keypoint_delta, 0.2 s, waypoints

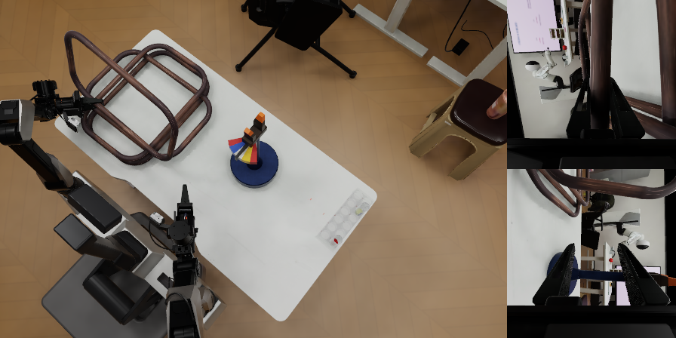R -220 1219 322, -10 21 97, 17 -96 22, 51. L -565 1313 684, 93 29 23, -26 96 -13, 19. Camera 1435, 0 95 31, 100 0 0

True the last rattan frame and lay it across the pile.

R509510488507515494505508503 L490504502507482499496518497
